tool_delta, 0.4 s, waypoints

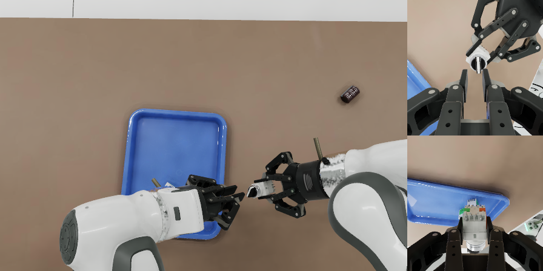R 143 733 -5, -62 77 -12, 20 0 -98, 34. L 75 681 -16, 74 65 16, 58 -50 -64, 21. Camera 883, 1 99 16, 100 -1 0

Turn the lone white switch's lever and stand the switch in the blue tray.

R500494502500499499466 L504500505499500500501
